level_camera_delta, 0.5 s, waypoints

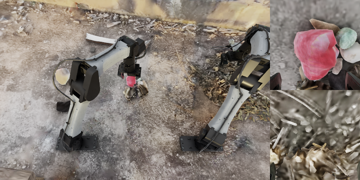R 557 664 507, 5 100 7, 100 -5 2, 98. L -45 662 423, -3 100 -3, 99 3 -10, 77. Camera 733, -2 89 46, 100 2 0

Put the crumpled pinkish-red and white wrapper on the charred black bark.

R501446500510500494501 L503537506504503497499
